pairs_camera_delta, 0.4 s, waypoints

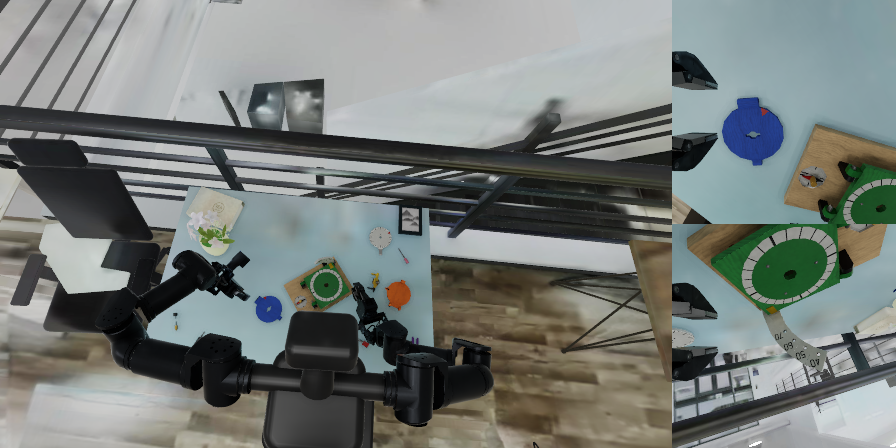R 82 258 1281, -36 -69 63, 19 -72 -67, 27. L -373 282 1276, 31 49 81, 71 45 -54, 42. Camera 1427, 2 -37 -93

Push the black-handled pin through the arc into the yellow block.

R: position x=-44 y=+67 z=+54 rotation rx=+12.3 ry=+7.8 rz=-17.9 grip=-3 | L: position x=-108 y=+106 z=-2 rotation rx=+5.5 ry=-14.0 rz=-1.0 grip=-4
